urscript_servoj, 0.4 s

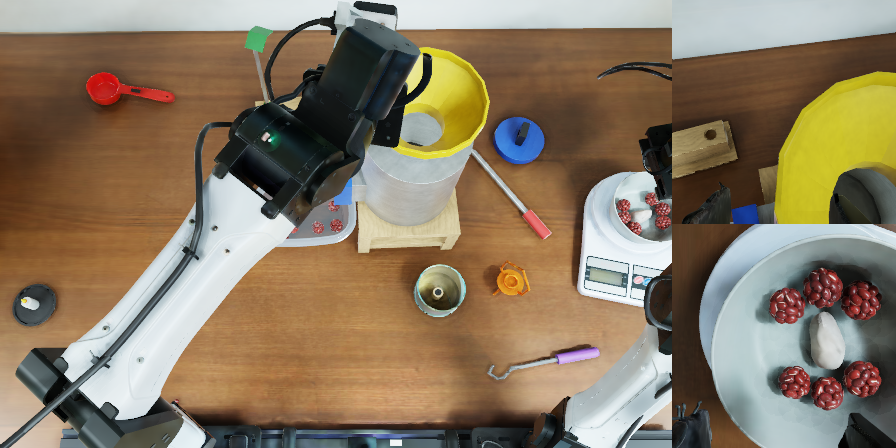R joints -23 117 101 -68 7 60, 382 -435 135, 6 -16 -99, -99 -12 -4, 40. L joints -40 97 108 -53 -21 -19, 393 9 363, 76 -17 -63, -18 -98 5, 40. Camera 30 33 898, 35 1 -94, 1 -100 -1
servoj([-0.4042, 2.0411, 1.7596, -1.1799, 0.1189, 1.0480]) # right
rq_move(147) # right
servoj([-0.6939, 1.6851, 1.8879, -0.9244, -0.3629, -0.3398]) # left
rq_move(148) # left

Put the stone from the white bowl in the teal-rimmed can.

servoj([-0.4121, 2.0609, 1.7258, -1.1753, 0.1425, 1.0668]) # right
rq_move(148) # right
servoj([-0.6962, 1.6956, 1.9082, -0.9298, -0.3737, -0.3483]) # left
rq_move(147) # left
